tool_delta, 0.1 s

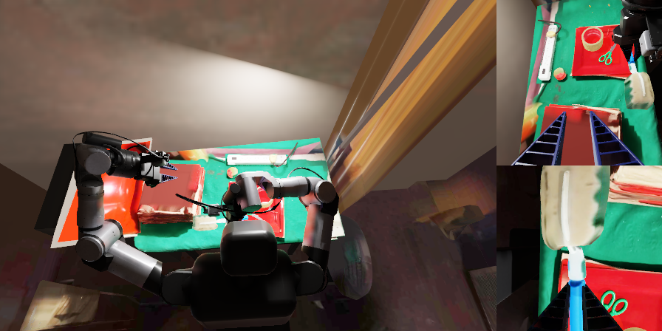R -97 1039 328, -36 93 -5, -11 2 99, 15. L -280 833 439, 66 72 20, 9 20 -98, 30. Camera 1159, -1 87 49, 100 1 0

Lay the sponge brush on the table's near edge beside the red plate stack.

R524496525506500485485 L500500500500500500501
